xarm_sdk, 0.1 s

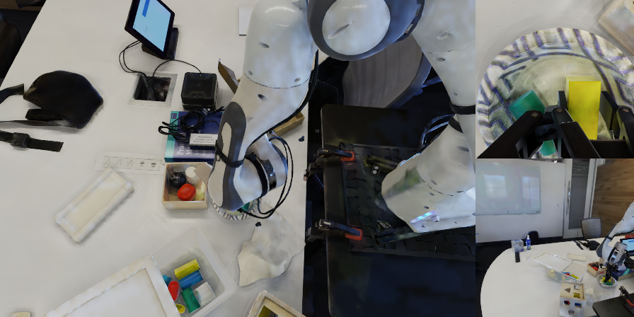R 453 -34 23, 12 12 -99, 71 -71 0, 37. Camera 407 298 914, 3 -45 -89, -100 -7 0
arm.set_servo_cartesian([453.3, -34.0, 22.6, -179.8, -9.8, 45.1])
arm.set_gripper_position(363)

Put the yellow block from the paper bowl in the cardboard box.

arm.set_servo_cartesian([453.3, -34.0, 22.6, -179.7, -9.8, 45.1])
arm.set_gripper_position(0)
